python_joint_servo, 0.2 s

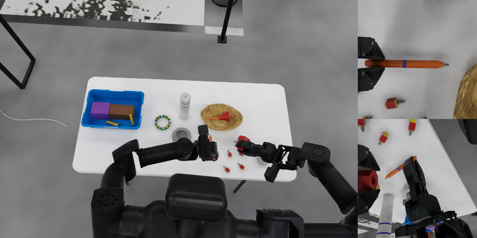R joints -24 -81 46 -96 30 -45 10, 402 -235 176, 33 72 -61, 34 51 79, 33. L joints -50 15 -79 -88 133 10 71, 385 -123 42, 7 -25 -97, 13 -96 25, 14. Camera -26 35 1298, 44 3 -90, 9 -100 1
right.servo_j([-0.415, -1.417, 0.804, -1.683, 0.522, -0.792, 0.178])
right.gripper.move(0.033)
left.servo_j([-0.880, 0.264, -1.374, -1.530, 2.316, 0.168, 1.238])
left.gripper.move(0.014)

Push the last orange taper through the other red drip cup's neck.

right.servo_j([-0.453, -1.371, 0.788, -1.661, 0.580, -0.841, 0.178])
right.gripper.move(0.018)
left.servo_j([-0.874, 0.352, -1.369, -1.651, 2.289, 0.170, 1.247])
left.gripper.move(0.000)
